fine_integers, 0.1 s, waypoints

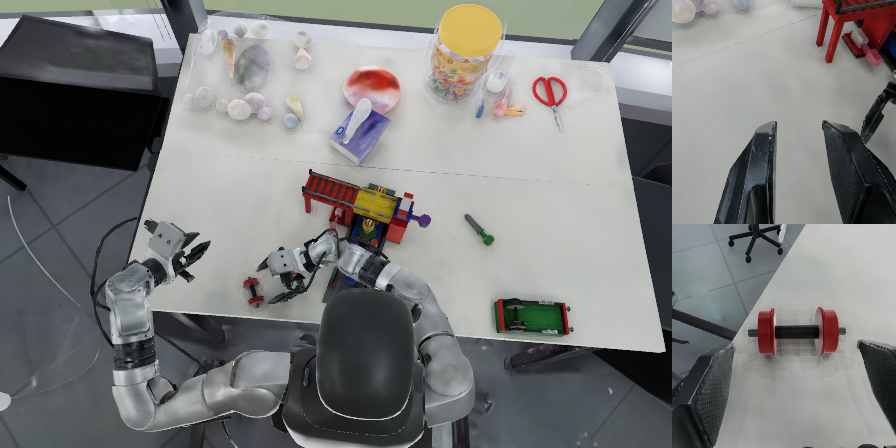R 202 193 45, -38 78 -50, 90 43 -1, 71. L 244 311 174, 75 -43 -51, -50 -87 -1, 25. Camera -41 37 993, 39 2 -92, 9 -100 2
20191,19321,4526,-11566,-18279,-6592,7111,24416,31095,17386,24426,-6513,14014,2465

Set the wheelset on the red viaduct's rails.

19843,20231,3714,-11729,-18228,-6679,7060,24363,31117,17353,24453,-6385,13987,2471
